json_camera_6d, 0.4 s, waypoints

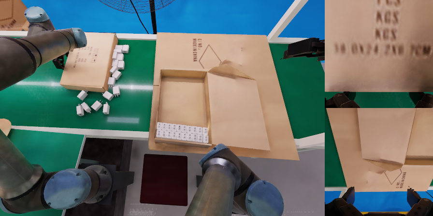R 374 -141 425, 2 -13 99, -100 -5 2, 88. L -554 -260 916, -15 37 92, -3 93 -38, 88. Camera 778, -2 -37 -93
{"right": {"position": [0.374, -0.141, 0.425], "rotation": [-0.044, 0.991, 0.130, -0.999, -0.047, 0.016], "gripper": 0.088}, "left": {"position": [-0.554, -0.260, 0.916], "rotation": [0.988, 0.086, 0.132, -0.030, 0.926, -0.375], "gripper": 0.088}}

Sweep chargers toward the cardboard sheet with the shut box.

{"right": {"position": [0.374, -0.141, 0.425], "rotation": [-0.044, 0.991, 0.130, -0.999, -0.047, 0.016], "gripper": 0.088}, "left": {"position": [-0.481, -0.258, 0.911], "rotation": [0.988, 0.085, 0.131, -0.030, 0.928, -0.372], "gripper": 0.088}}
